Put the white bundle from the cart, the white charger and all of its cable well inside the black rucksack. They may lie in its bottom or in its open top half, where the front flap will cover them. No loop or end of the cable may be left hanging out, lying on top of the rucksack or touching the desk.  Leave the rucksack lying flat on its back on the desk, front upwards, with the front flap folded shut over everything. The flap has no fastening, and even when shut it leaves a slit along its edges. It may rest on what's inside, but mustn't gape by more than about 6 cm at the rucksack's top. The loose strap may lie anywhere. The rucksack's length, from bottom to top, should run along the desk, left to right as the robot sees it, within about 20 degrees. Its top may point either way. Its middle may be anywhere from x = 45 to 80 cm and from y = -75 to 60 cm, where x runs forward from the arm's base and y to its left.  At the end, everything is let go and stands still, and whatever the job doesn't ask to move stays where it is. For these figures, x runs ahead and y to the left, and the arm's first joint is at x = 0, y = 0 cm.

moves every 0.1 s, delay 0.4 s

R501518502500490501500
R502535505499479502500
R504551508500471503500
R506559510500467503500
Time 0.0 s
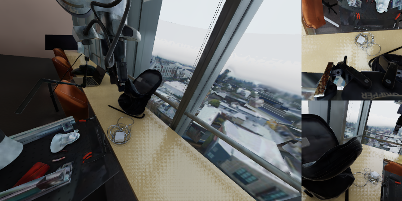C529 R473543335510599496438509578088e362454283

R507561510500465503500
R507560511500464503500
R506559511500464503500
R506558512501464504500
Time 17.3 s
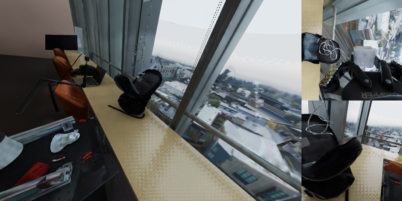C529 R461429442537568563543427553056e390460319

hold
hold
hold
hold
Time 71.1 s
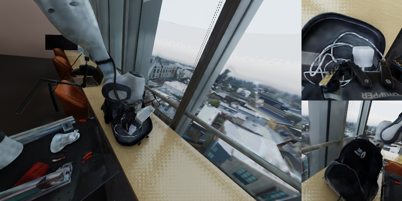C529 R492610349502600504448504414056e411467315

R503475527509515503490
R504481527509515502490
R505487526508513502490
R505497521505509502490
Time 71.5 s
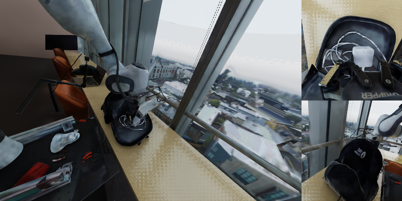C529 R496603358505599513438513422056e409465314

R506505518502506501490
R506512515501504501490
R506517513500503501490
R505517511
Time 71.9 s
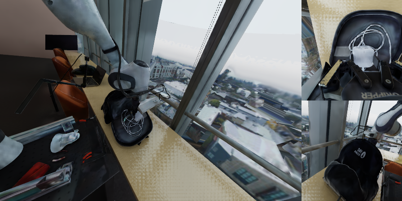C529 R498600367505598521430519431056e410466315

R505515509
R504511508
R503503506
R502500505
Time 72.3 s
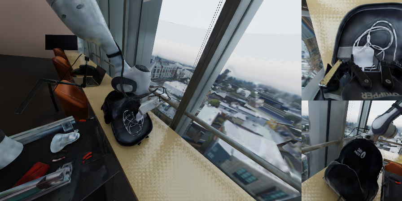C529 R499607370505598521429518432056e414470318

R499501504
R499503505
R498505506
R498508506
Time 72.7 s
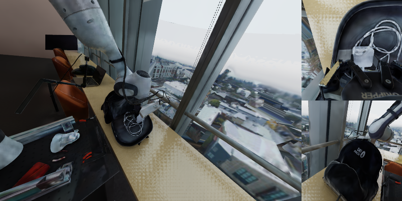C529 R501611372505598521428518433056e418473320

R497509506
R496508505
R495505505
R494502504
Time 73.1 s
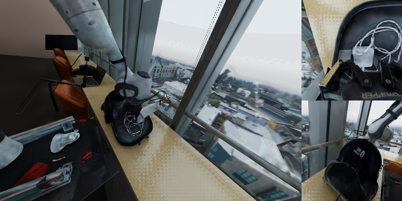C529 R502612372505597522427519434056e419474321

R493500503
R493499503
R493498502
R494497502
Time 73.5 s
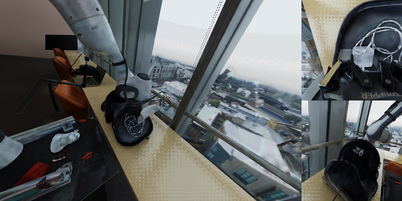C529 R503614373506597522427519434056e420475321

R494497500
R495497499
R496497498
R496497498
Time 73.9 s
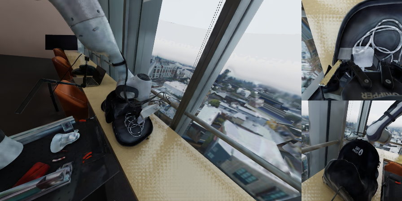C529 R502615374505597522428519434056e420476322

R496497498
R497497498
R497497498
R498497497
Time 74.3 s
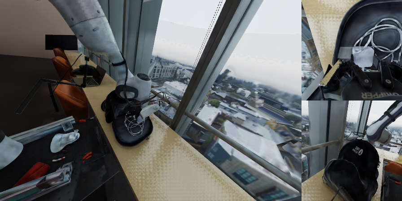C529 R502615374505597522427519434056e420476322

R499497497
R501498497
R501499498
R502499498
